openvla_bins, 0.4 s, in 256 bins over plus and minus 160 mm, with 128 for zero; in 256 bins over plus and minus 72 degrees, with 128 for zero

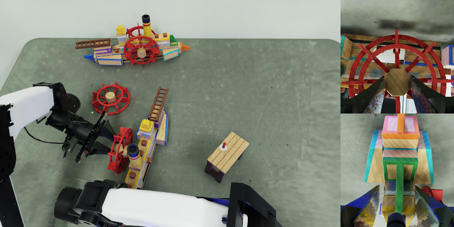R -101 200 647, 14 9 99, -97 -20 16, 39. L -150 98 705, 82 51 26, 25 -73 64, 31. Camera 715, 0 -57 -82

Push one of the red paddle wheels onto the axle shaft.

129 128 128 129 129 128 0 128 128 128 128 128 128 0
